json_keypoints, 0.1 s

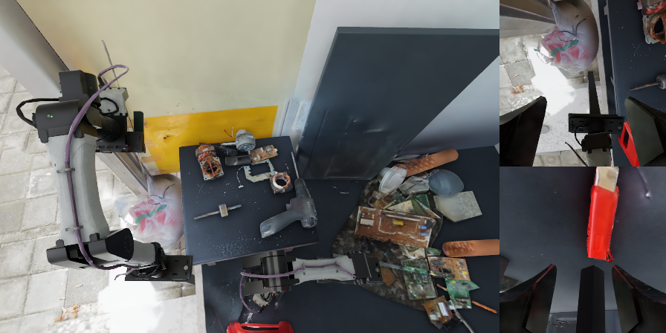R 13 -107 69, 4 -10 -99, 53 85 -6, 61. L 269 358 654, 46 2 -89, 2 -100 -1, 87. Camera -92 32 1255, 46 -1 -89, 1 -100 2
{"right": {"points": [8.0, -95.1, 188.0, -8.6, -141.3, 71.2, 34.6, -72.4, 66.2]}, "left": {"points": [213.4, 355.0, 760.6, 270.4, 304.2, 653.7, 267.9, 411.1, 655.0]}}

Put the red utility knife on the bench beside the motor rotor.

{"right": {"points": [14.9, -87.9, 165.9, -2.6, -126.1, 46.3, 40.4, -56.3, 45.8]}, "left": {"points": [213.2, 355.0, 760.7, 270.2, 304.0, 653.8, 267.7, 411.0, 655.1]}}
